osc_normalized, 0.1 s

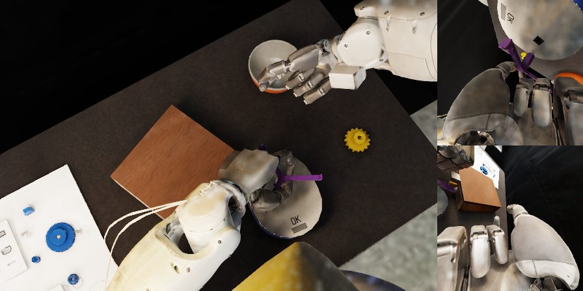R 487 -221 202, 10 98 -18, 2 18 98, 32, tips -45 -73 196, -41 -114 199, -22 -78 99, -2 -81 93, 16 -87 81. L 315 -184 141, -32 -57 -75, 87 -49 0, 7, tips -39 87 186, -38 106 191, -20 79 100, 0 81 94, 18 85 83. Camera 222 31 955, 26 -15 -95, -50 -86 0

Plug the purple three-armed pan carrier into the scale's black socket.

[0.000, 0.000, 0.000, 0.000, 0.000, 0.000, 0.26, 0.000, 0.000, 0.000, 0.000, 0.000, 0.000, 0.000, 0.000, 0.000, 0.000, 0.000, 0.000, 0.000, 0.000, 0.000, -0.001, -0.001, -0.012, 0.000, 0.000, 0.000, 1.00, 0.000, 0.000, 0.000, 0.000, 0.000, 0.000, 0.000, 0.000, 0.000, 0.000, 0.000, 0.000, 0.000, 0.000, 0.000]
